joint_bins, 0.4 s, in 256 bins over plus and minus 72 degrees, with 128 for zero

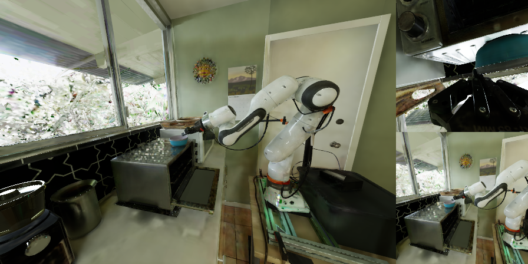R joints -31 -31 39 -153 -6 194 39, 572 99 313, 90 -4 -43, 14 97 21, 4. Camera 209 772 480, 35 -91 -20, -93 -35 -4

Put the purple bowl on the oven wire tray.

130 128 126 129 128 126 128 1
